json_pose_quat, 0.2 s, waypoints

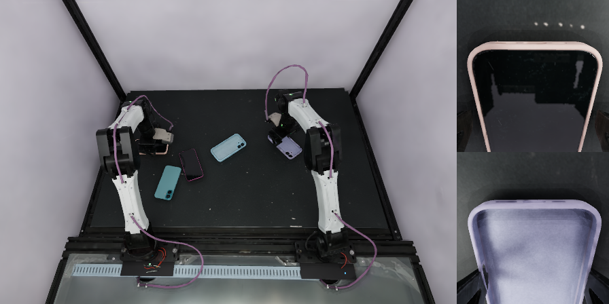R 464 -202 19, 0 1 -100, 61 -79 -1, 76. L 437 359 20, 0 0 -100, -100 0 0, 93. Camera -156 -1 940, 52 3 -86, 1 -100 -3
{"right": {"position": [0.464, -0.202, 0.019], "rotation": [0.006, -0.946, -0.324, -0.001], "gripper": 0.076}, "left": {"position": [0.437, 0.359, 0.020], "rotation": [0.003, -0.706, 0.709, 0.000], "gripper": 0.093}}

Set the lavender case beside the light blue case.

{"right": {"position": [0.458, -0.195, 0.042], "rotation": [0.005, -0.951, -0.310, -0.002], "gripper": 0.070}, "left": {"position": [0.436, 0.359, 0.042], "rotation": [0.002, -0.706, 0.709, 0.001]}}
